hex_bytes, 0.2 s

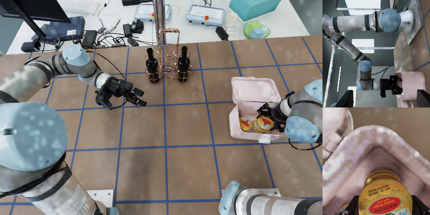R 468 724 231, 0 100 0, 57 -1 -82, 72. L -94 535 275, 89 0 -45, 0 100 0, 88. Camera 789, -5 91 41, 100 5 0

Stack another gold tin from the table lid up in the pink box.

804805810800800800A33800800800800800800008
